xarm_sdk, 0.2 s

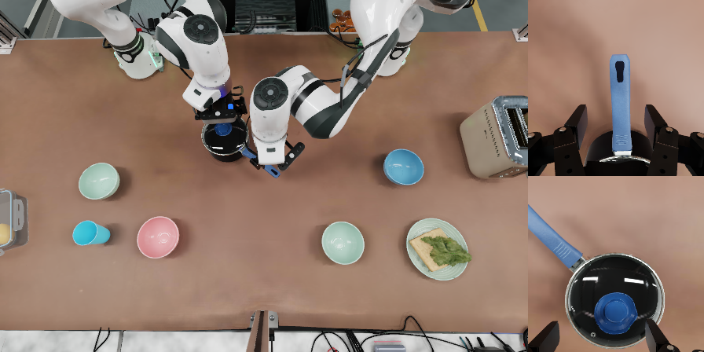R 384 -113 186, 2 -2 -100, 12 -99 2, 89. L 504 29 154, -2 -1 -100, 73 -69 0, 60. Camera 827 26 940, -32 -1 -95, 0 100 -1
right.set_servo_cartesian([384.4, -112.5, 185.7, 178.8, -1.1, 6.8])
right.set_gripper_position(849)
left.set_servo_cartesian([504.0, 28.6, 154.5, -179.7, 1.3, 46.7])
left.set_gripper_position(573)

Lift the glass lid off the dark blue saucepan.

right.set_servo_cartesian([370.6, -126.8, 186.7, 179.9, -0.1, 5.4])
right.set_gripper_position(850)
left.set_servo_cartesian([510.8, 23.3, 151.4, -179.8, -0.1, 47.4])
